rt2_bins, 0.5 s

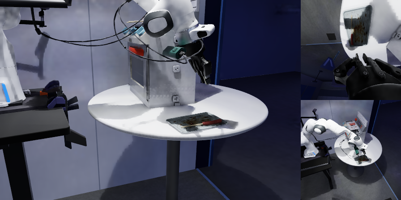R 703 -385 175, 41 -7 -91, 17 99 0, 25. Camera 134 -1094 367, 41 86 -29, 90 -43 0

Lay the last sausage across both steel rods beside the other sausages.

0 132 114 87 128 131 131 181
